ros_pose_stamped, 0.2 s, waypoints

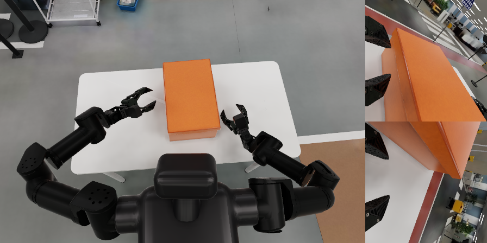R 510 -267 60, 91 17 -39, 28 -93 25, 70. L 540 129 174, 59 -69 -43, -73 -22 -65, 52. Camera -6 9 1218, 36 -2 -93, -5 -100 0
right_pose: {position: {x: 0.5103, y: -0.2673, z: 0.0596}, orientation: {x: 0.812, y: 0.190, z: 0.551, w: 0.026}}
right_gripper: {position: 0.0699}
left_pose: {position: {x: 0.5403, y: 0.1288, z: 0.1741}, orientation: {x: 0.569, y: -0.624, z: 0.535, w: 0.019}}
left_gripper: {position: 0.0521}

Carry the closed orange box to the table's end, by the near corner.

right_pose: {position: {x: 0.5448, y: -0.2675, z: 0.0532}, orientation: {x: 0.838, y: 0.135, z: 0.529, w: -0.002}}
right_gripper: {position: 0.0696}
left_pose: {position: {x: 0.5384, y: 0.1330, z: 0.1369}, orientation: {x: 0.516, y: -0.656, z: 0.550, w: 0.021}}
left_gripper: {position: 0.0518}
